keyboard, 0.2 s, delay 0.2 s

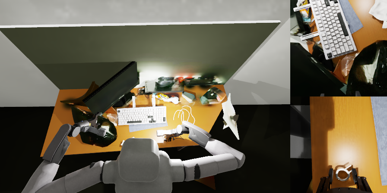R 174 1225 261, -34 94 0, -3 -1 100, 42. L -323 1025 345, 30 80 52, -23 59 -77, 70. Camera 1258, 1 89 46, 100 -1 0

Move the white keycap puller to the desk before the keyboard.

R> a1 f3 x11
